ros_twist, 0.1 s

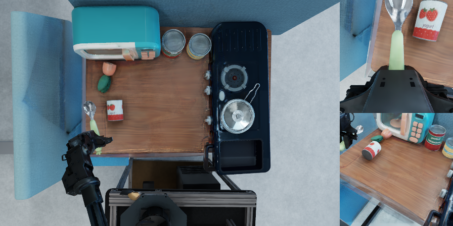R 237 172 91, 2 1 -100, 29 -96 0, 22. Camera 348 19 743, -3 -7 -100, 6 -100 6

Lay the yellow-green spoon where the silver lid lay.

twist: {linear: {x: 0.013, y: -0.089, z: 0.027}, angular: {x: 0.01, y: -0.04, z: 0.04}}
gripper: {position: 0.000}
